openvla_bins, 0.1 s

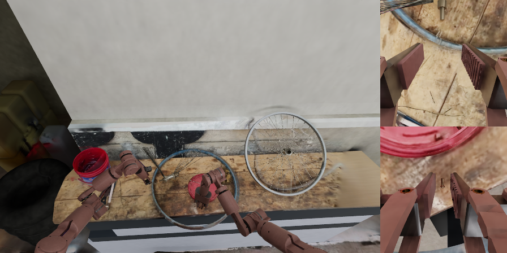R 61 477 1179, -5 68 73, 90 34 -25, 18. L -248 312 1177, 14 55 83, 42 72 -55, 45. Camera 1190, 3 -70 -71

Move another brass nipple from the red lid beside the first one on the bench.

129 126 125 128 128 128 61 128 128 128 128 128 128 144
